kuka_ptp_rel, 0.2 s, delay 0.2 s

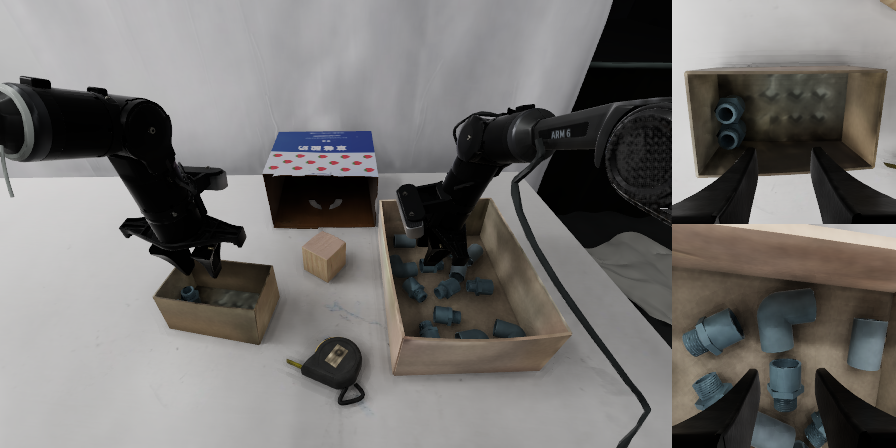R joints 6 119 -84 14 54 -94, 410 -182 60, 9 19 -98, 99 10 11, 37. L joints -13 95 -68 -3 60 -11, 311 172 125, 10 -5 -99, -16 -99 3, 35. Camera -33 -29 482, 77 1 -63, 1 -100 -1

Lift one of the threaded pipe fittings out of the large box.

R: PTP_REL {A1 0.09, A2 0.57, A3 0.58, A4 0.28, A5 -1.17, A6 -0.36}
R: GRIP(36.2)
L: GRIP(34.3)
